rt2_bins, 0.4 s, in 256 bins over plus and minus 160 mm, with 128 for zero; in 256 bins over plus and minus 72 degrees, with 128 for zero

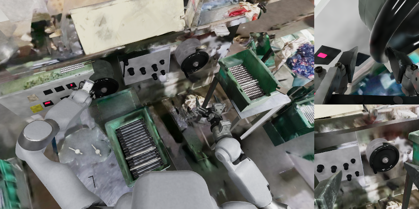R 540 -204 211, 96 17 -24, 17 -98 0, 88. L 723 463 -23, 66 19 -73, -25 -86 -45, 43. Camera 34 27 1129, 45 0 -89, 0 -100 0

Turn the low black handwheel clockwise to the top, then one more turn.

0 128 128 128 128 128 128 0 129 126 131 129 128 127 174
